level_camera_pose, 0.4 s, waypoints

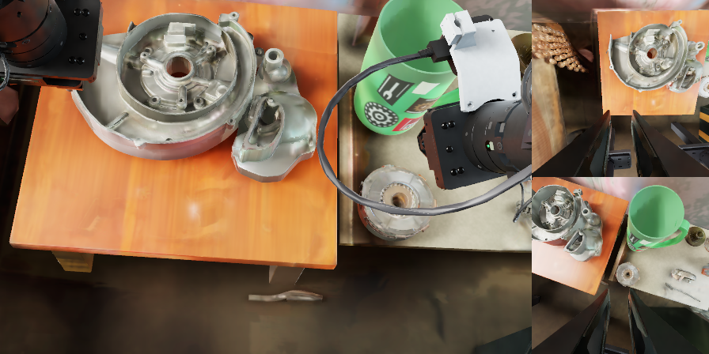R 219 529 275, -14 89 43, 95 1 31, 27. L -134 505 314, 1 97 26, 100 -1 -4, 29. Camera 697, 9 91 39, 99 -10 0
R555632319486589543595501531027 L466626329501597526600499496029

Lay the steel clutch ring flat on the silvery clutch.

R555632319486589544595500530027 L466627328501597525600500495030
